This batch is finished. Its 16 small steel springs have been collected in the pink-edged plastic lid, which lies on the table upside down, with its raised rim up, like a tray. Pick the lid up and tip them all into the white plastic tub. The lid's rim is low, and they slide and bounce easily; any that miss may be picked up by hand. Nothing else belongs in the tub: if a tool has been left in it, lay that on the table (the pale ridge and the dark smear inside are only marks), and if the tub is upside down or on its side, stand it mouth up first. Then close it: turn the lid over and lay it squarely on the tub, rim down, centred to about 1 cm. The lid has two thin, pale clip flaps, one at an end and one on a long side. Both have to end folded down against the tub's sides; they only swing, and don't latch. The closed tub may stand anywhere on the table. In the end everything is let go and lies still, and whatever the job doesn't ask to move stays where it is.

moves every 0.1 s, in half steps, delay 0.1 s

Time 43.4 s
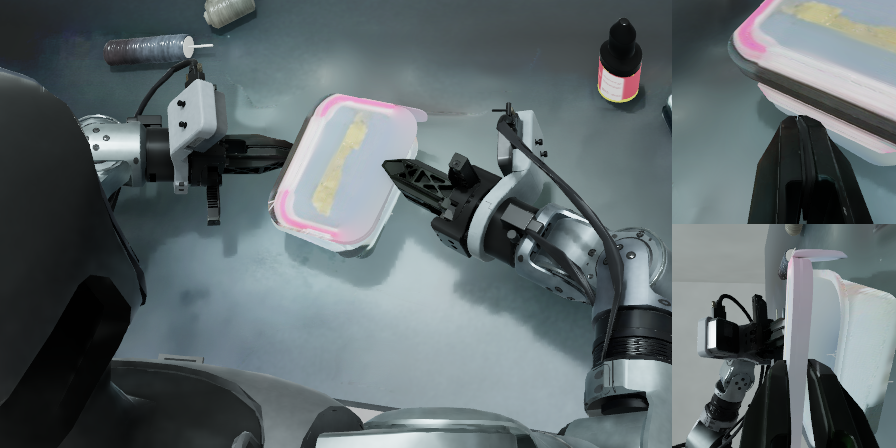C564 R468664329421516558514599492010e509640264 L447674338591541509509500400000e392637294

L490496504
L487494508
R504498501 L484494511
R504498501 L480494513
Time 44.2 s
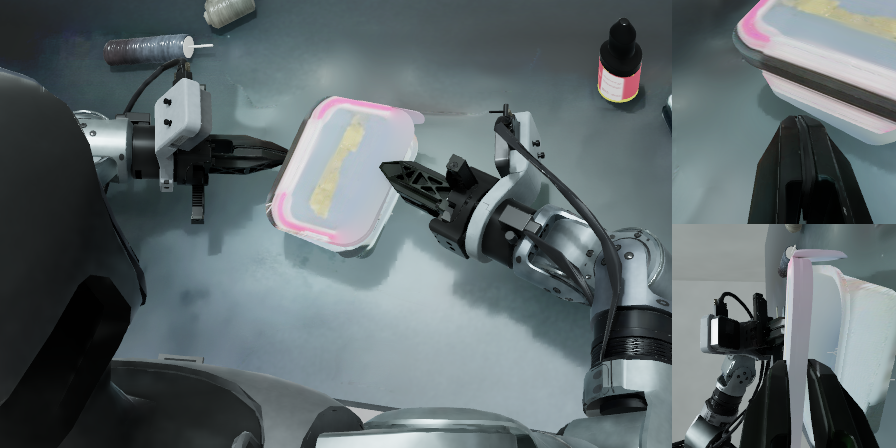C564 R468664329420516558514599492010e509640264 L444674339591541505506499400000e393636295

L493496507
L495494507
L495494507
L495496507
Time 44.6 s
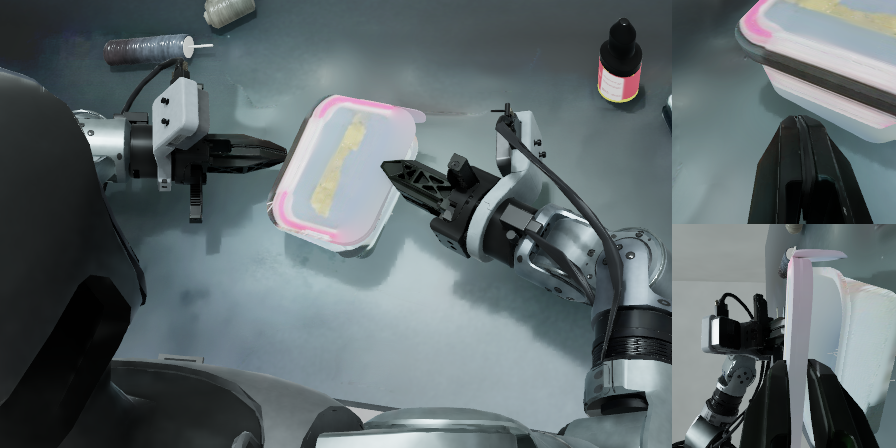C564 R468664329420516558514599492010e509640264 L443674339591540506507499400000e393636295

L497498505
hold
hold
hold
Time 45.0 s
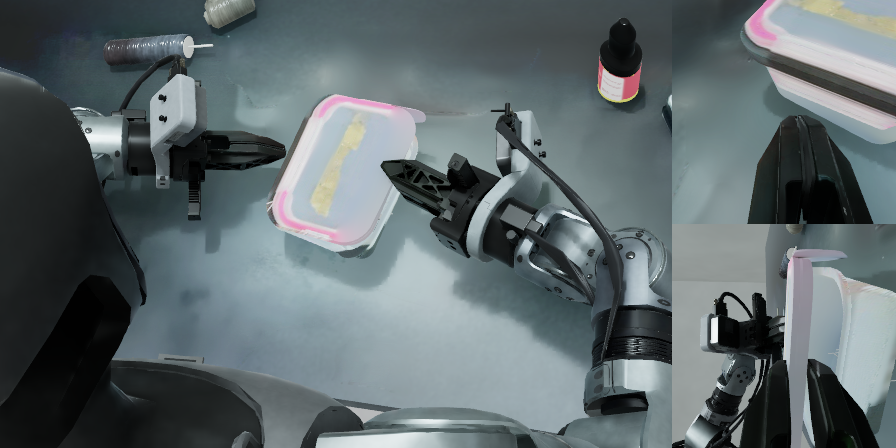C564 R468664329420516558514599492010e509640264 L443674340591540506507499400000e392636295

R500500500500500500514 L484490499500498500530
R500500500500500498514 L471476499500498500530
R509500494500500498511 L465468496500500498521
R519498491 L468466493
R528496485 L464470494
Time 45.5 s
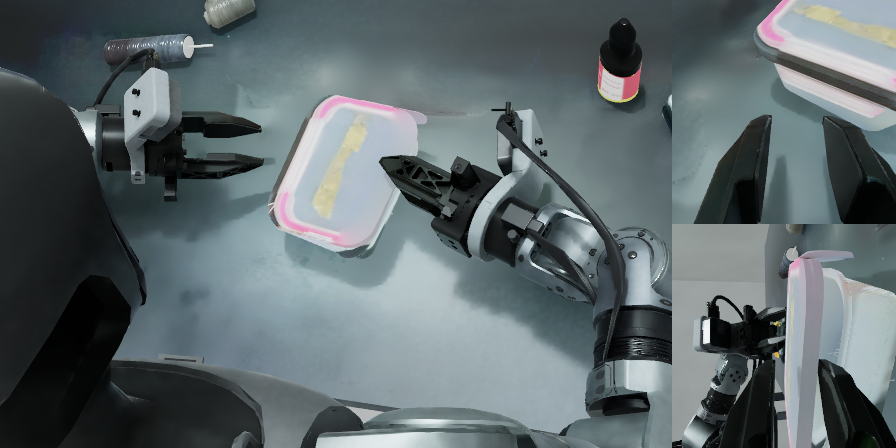C564 R469664329421517558515599492022e510640263 L438670340591541508509499400029e389634294

R530492485500502502500 L463470494
R539474481500512502500 L461474494
R544462483500520502500 L463476494
R535462488502518502500e491508457 L473484496
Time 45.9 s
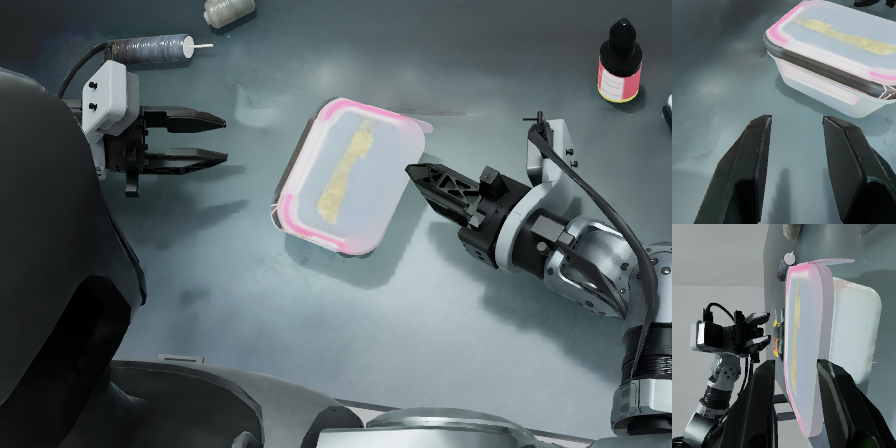C564 R475662326423518561515598491022e512639260 L431665339591540507508499400029e384631292

R525458502504516501500e484512476 L481488495
R522464509502514500500 L485492496
R521466507500512500500 L483494497
R517472505500510500500 L487496496
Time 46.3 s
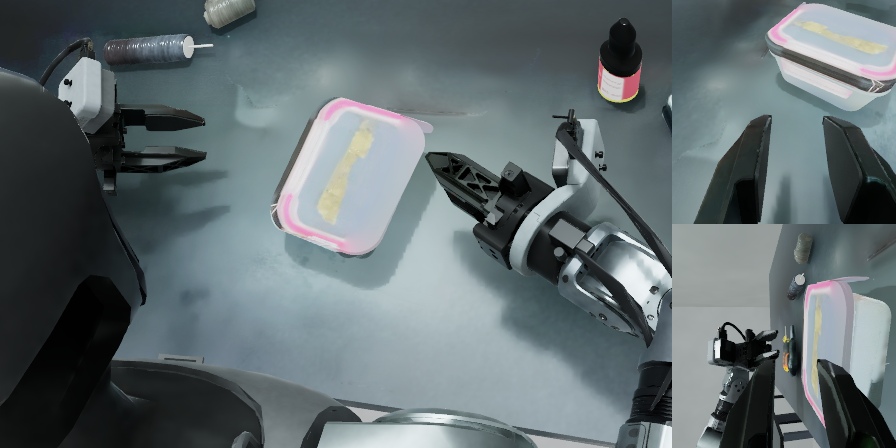C564 R480655326429516568514599491022e510640254 L428662339592540507508499400029e383629291

R513478504500508500500e484510499 L486498498
R511482504500508500500e480512501 L488500498
R511486502 L488500498
R512488500498504500500 L489498498
